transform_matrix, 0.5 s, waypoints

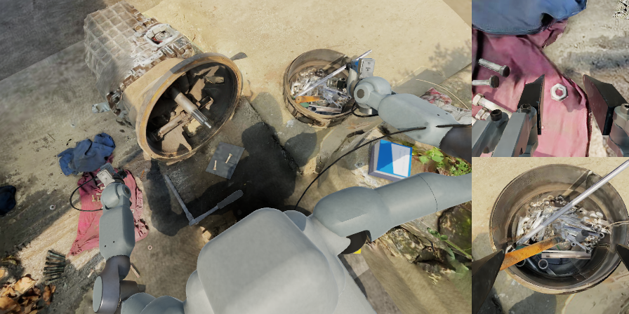R 375 -647 405, 48 -33 -81, -56 -83 1, 100. L 645 292 100, 62 2 -79, 4 -100 0, 36. Camera 88 10 1462, 23 -15 -96, -54 -84 0
right matrix: 0.674 -0.559 0.483 0.375 -0.450 -0.829 -0.332 -0.647 0.586 0.006 -0.810 0.405; gripper: 0.100
left matrix: 0.787 0.040 0.616 0.645 0.033 -0.999 0.023 0.292 0.616 0.002 -0.787 0.100; gripper: 0.036

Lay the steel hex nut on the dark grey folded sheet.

right matrix: 0.674 -0.559 0.482 0.374 -0.450 -0.829 -0.331 -0.647 0.585 0.006 -0.811 0.405; gripper: 0.101
left matrix: 0.783 0.113 0.611 0.641 0.089 -0.994 0.069 0.294 0.615 0.000 -0.788 0.042
